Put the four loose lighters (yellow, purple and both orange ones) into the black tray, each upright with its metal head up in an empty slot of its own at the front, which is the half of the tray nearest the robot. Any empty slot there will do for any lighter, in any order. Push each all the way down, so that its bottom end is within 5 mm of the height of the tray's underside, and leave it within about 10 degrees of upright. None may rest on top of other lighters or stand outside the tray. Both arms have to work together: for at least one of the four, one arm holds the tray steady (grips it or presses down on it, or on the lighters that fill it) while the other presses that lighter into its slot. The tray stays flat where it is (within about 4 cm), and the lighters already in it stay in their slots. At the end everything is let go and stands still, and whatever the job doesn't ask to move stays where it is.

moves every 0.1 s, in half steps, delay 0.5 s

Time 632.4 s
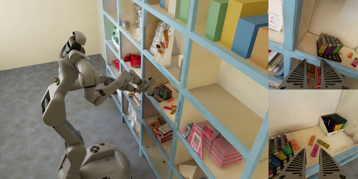C534 R556797644576565501502499400045e423751600 L517810689582549529548467419045e362761656 E500533

R518522498
R513514499e512512485
R512516498e511512483
R512516496
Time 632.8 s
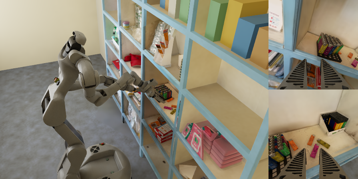C534 R559801644576566501502499400045e426751599 L517810690582549529548467419045e362761656 E500533

R511518500
R510518502
R509510499
R507510499
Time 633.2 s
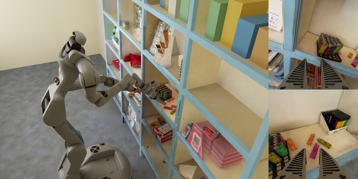C534 R561805643575566501501500400045e428752598 L517810690582549529548467419045e362761656 E500533

R506512500
R507514499
R507512499
R507510499
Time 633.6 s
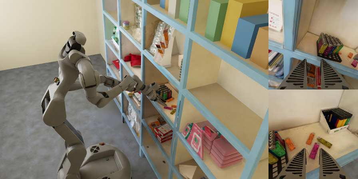C534 R563809643576565501502499400045e429753597 L517810690582549529548467419045e362761656 E500533

R506508500e508508486
R506508500e508510486
R505502498
R503502499
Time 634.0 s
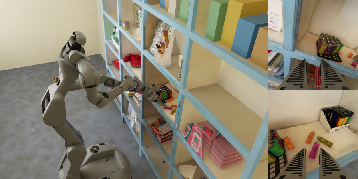C534 R563811643576565501502499400045e430754596 L517810690582549529548467419045e362761656 E500533

R501504503
R501506503
R501506503
R501504503
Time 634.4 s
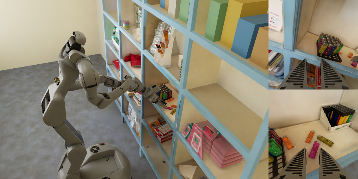C534 R564814643575566501501500400045e431755595 L517810690582549529548467419045e362761656 E500533

hold
R501502503
R500502504
R500504504
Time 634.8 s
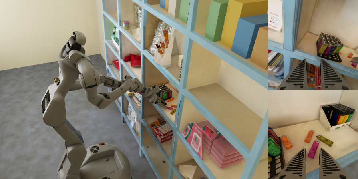C534 R564815642576566500501499400045e431755594 L517810690582549529548467419045e362761656 E500533

R501504503
R501502503
R501502503
R501504503
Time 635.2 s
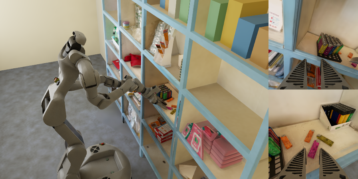C534 R564816642576565500501499400045e431755594 L517810690582549529548467419045e362761656 E500533

R501504503
R501504503
R501506503
R499506502
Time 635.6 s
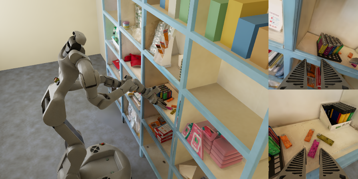C534 R564817643576566500501500400045e432755594 L517810690582549529548467419045e362761656 E500533

R499506502
R499504502
R500504500
R500504500e502506490
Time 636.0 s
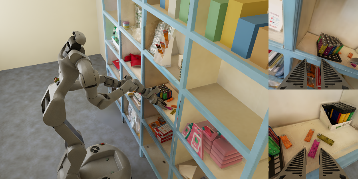C534 R564817643576565501501500400045e431755594 L517810689583549529548467419045e362761656 E500533

R499504502
R500506500
R499506502
R499506502
R500502500501500498468
R500500500501500498468
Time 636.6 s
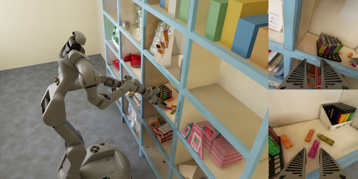C534 R564817643576565501501500400046e432755594 L517810689583549529548467419045e362761656 E500533

R500502500500500500483
R499500502500500500492
R499500502500500500492 L508500490496500500523
R499502502500500500492 L514498480491500501523
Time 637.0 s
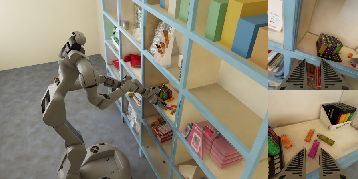C534 R565817643576565501501500400038e432756593 L517810689583549529548467419045e362761656 E500533

L517498472489502500513
L514496482494500500500e512504509
R499494502 L514496482494500500500e513504511
R501488503 L516496481491500501500
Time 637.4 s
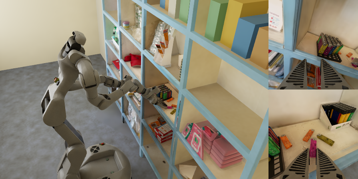C534 R565817643576565501501500400022e432756593 L517810689583549529548467419049e362761656 E500533

R499486502 L518498477491502501500
R499490502 L514498482493502501500
R499492502499490502490 L514498480491500501500
R499492502499480502490 L516498476489500500500e517504507
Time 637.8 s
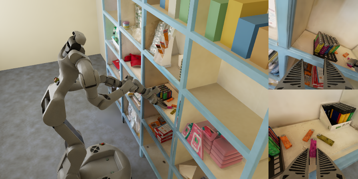C534 R565817643576564501501500400022e432756593 L520809685583550525548462421066e365762655 E500533

R500492494497476503490 L519496475489500500500e516504513
R499498491495484502490 L512500485
R503496488496484500490 L515498484494502500500
R501496492496480499490 L515498478491502501500
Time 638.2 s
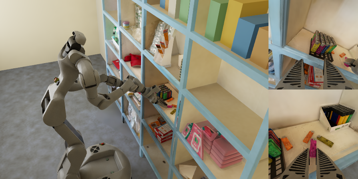C534 R565814643576565502502500400022e432756593 L523808681583552522547458423066e368763655 E500533

R501496487496476499490 L519498475490500503500
R498500488496482499490 L513500484493500501500e515504510
R500498485494484498490 L514498480491500501500e512504518
R499500487494480498490 L516498483491500501500
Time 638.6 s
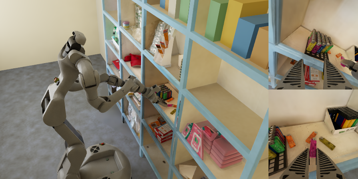C534 R564812644575566511515499401022e433759587 L526807677583553519547453425066e370764656 E500533

R499498487493476495490 L520494478492500499500
R499500487495484496490 L514498482494502500500
R499502487494484493490 L514498482493502501500
R497502490494480493490 L517498479491500501500e518504514
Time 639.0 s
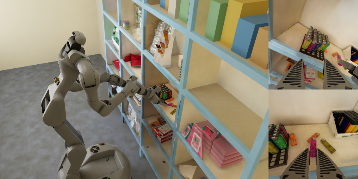C534 R564811643573565520529497404022e436762579 L528807672582555515547449428066e374764655 E500533

R500498485493478491490 L520496478489500500500e519504516
R501496487497486492490 L513498488494500500500
R500498489495486491490 L516496487494500500500
R499498491494482489490 L516498481491500501500
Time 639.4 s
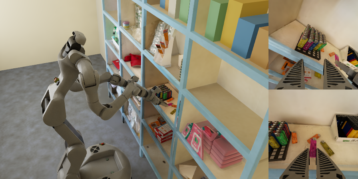C534 R564810641572564528541493409022e438764569 L531806669583555512547445431066e376764656 E500533

R501496486493480484490 L520496478489500500500e523502513
R501498486496486490490 L515498484493500501500e517502522
R499498487496488490490 L515496489496500500500
R500494489495486485490 L519494484491502501500
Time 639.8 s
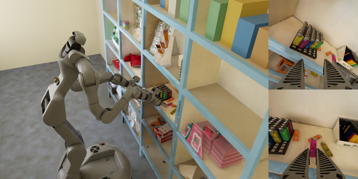C534 R563810640571561535552488415022e440764558 L534805665583556509547441434066e380765658 E500533

R498496488494482483490 L521494478489502500500
R500498489494486487490 L517496485494500500500
R500496489495488485490 L517496485493500501500e519502518
R499492493496486483490 L520494482491500501500e523502524
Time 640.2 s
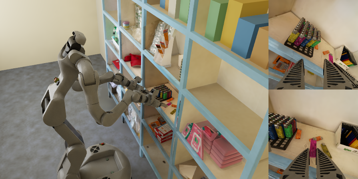C534 R563809638571557541560482422022e442764547 L537804661582556505547437438066e383765659 E500533

R495494491495486481490 L524492488492500499500
R497498492495490485490 L519494490494500500500
R495498496497488486490 L519490490493500501500
R497494497496488483490 L522488494491500501500
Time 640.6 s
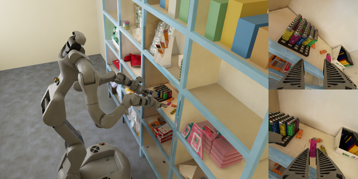C534 R563807637572551547565474429022e442762538 L541803657582557501547434441066e386765658 E500533

R496494494495486481490 L525484491489500500500e528498517
R495496496495490485490 L518488492494500500500e519500523
R497496497495490485490 L519488497494500500500
R496494500497490481490 L521488496491500501500
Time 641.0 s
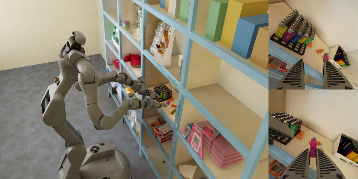C534 R562806636573544552567465435022e441760531 L544802654582557498547431445066e390765661 E500533

R496492499497488480490 L524484493491500501500
R496496499498492484490 L518486492494502500500
R498494499498492484490 L518486492494502500500e519498516
R496492500497492481490 L520488493491500501500e522496520
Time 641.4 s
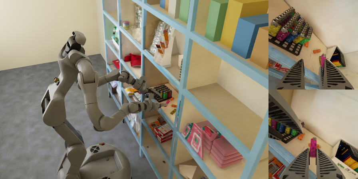C534 R562804636574538556568456441022e440758526 L548799652582557495547428449066e394765663 E500533

R497492501497492481490 L522488498492500499500
R497494501498492484490 L520488497494500500500
R499496502500494489490 L513492499
R498490506498494488490 L508492497
